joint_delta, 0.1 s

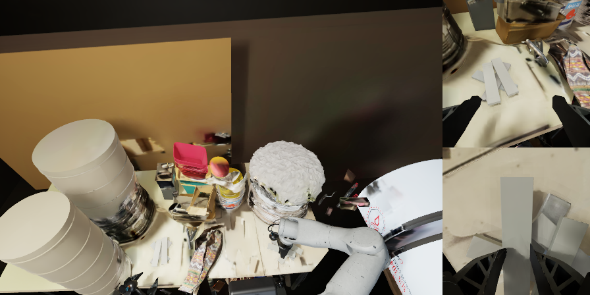R joints 9 -35 -45 -105 59 51 20, 351 -249 42, 0 -2 -100, 91 -42 1, 29. L joints 124 -81 -153 -120 2 28 -81, 252 407 173, 75 -30 -59, -37 -93 0, 82. Camera -63 68 1275, 70 -4 -71, -9 -100 -3

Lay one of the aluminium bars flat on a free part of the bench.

R523456523492515529520471
